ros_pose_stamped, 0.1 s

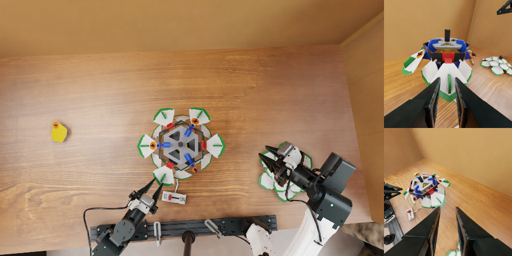R 285 -260 335, 60 63 -49, 68 -73 -11, 27. L 199 84 196, 79 -58 -20, -59 -81 3, 26. Camera 271 -28 1115, 12 -2 -99, -4 -100 1
right_pose: {position: {x: 0.2850, y: -0.2597, z: 0.3352}, orientation: {x: -0.811, y: -0.290, z: -0.453, w: 0.228}}
right_gripper: {position: 0.0268}
left_pose: {position: {x: 0.1993, y: 0.0844, z: 0.1958}, orientation: {x: 0.739, y: -0.232, z: 0.598, w: 0.206}}
left_gripper: {position: 0.0258}

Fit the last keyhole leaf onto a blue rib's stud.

right_pose: {position: {x: 0.2847, y: -0.2595, z: 0.3350}, orientation: {x: -0.811, y: -0.291, z: -0.453, w: 0.228}}
right_gripper: {position: 0.0264}
left_pose: {position: {x: 0.1946, y: 0.0915, z: 0.2392}, orientation: {x: 0.726, y: -0.218, z: 0.619, w: 0.207}}
left_gripper: {position: 0.0260}
